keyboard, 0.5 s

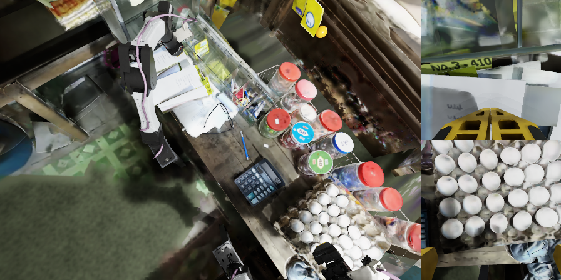R 355 652 -213, 40 88 25, 55 -2 -83, 94. L -148 881 615, 22 96 15, 57 0 -82, 0. Camera 955, 0 98 21, 100 0 0

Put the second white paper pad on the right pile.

L> r1
